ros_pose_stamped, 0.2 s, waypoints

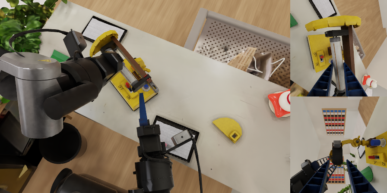R 374 -92 196, 88 47 1, 2 -2 -100, 38. L 436 -3 208, 63 -11 -77, 63 -51 58, 23. Camera 228 -157 758, 27 10 -96, 35 -94 0
right_pose: {position: {x: 0.3735, y: -0.0921, z: 0.1958}, orientation: {x: -0.609, y: 0.354, z: -0.371, w: 0.606}}
right_gripper: {position: 0.0382}
left_pose: {position: {x: 0.4358, y: -0.0029, z: 0.2085}, orientation: {x: 0.829, y: 0.446, z: 0.265, w: 0.209}}
left_gripper: {position: 0.0225}

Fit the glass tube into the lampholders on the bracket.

right_pose: {position: {x: 0.3734, y: -0.0920, z: 0.1957}, orientation: {x: -0.608, y: 0.353, z: -0.371, w: 0.606}}
right_gripper: {position: 0.0392}
left_pose: {position: {x: 0.4389, y: -0.0013, z: 0.2109}, orientation: {x: 0.838, y: 0.450, z: 0.252, w: 0.180}}
left_gripper: {position: 0.0000}
